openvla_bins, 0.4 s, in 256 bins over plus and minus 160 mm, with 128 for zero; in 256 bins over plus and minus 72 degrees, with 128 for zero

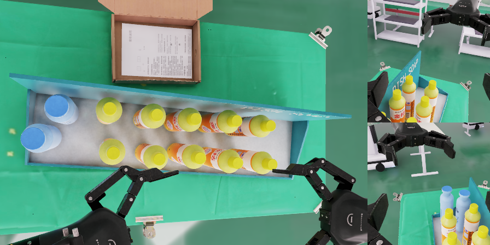R 116 124 445, -99 -12 -12, 10 -99 10, 107. L 11 120 422, 90 -20 38, 24 97 -6, 107. Camera 889, 26 -3 -96

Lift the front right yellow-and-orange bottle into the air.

140 130 156 127 130 134 177 130 124 131 129 129 128 182
